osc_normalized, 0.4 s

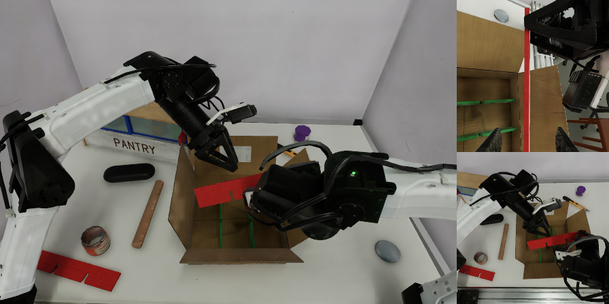R 207 -156 261, 87 -5 -49, -48 -28 -83, 43. L 230 -25 275, -39 -70 -60, -87 6 49, 49. Camera -183 -18 678, 74 0 -67, 2 -100 2

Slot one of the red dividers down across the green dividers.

[0.000, -0.002, 0.003, 0.000, 0.000, 0.000, 0.31, 0.001, 0.000, -0.004, 0.000, 0.000, 0.000, -0.06]
